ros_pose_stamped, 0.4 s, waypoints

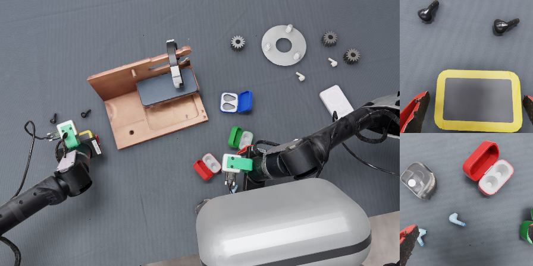R 265 -36 102, 10 44 -89, 95 -32 -6, 98. L 454 363 25, 58 10 -81, 15 -99 -1, 82. Camera 165 84 1024, 24 -5 -97, -21 -98 0
right_pose: {position: {x: 0.2645, y: -0.0361, z: 0.1024}, orientation: {x: -0.795, y: -0.561, z: -0.172, w: 0.156}}
right_gripper: {position: 0.0979}
left_pose: {position: {x: 0.4539, y: 0.3633, z: 0.0252}, orientation: {x: -0.948, y: -0.072, z: -0.308, w: 0.029}}
left_gripper: {position: 0.0818}

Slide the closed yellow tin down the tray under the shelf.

right_pose: {position: {x: 0.2646, y: -0.0363, z: 0.1023}, orientation: {x: -0.794, y: -0.561, z: -0.173, w: 0.156}}
right_gripper: {position: 0.0986}
left_pose: {position: {x: 0.4532, y: 0.3628, z: 0.0225}, orientation: {x: -0.949, y: -0.072, z: -0.307, w: 0.029}}
left_gripper: {position: 0.0782}
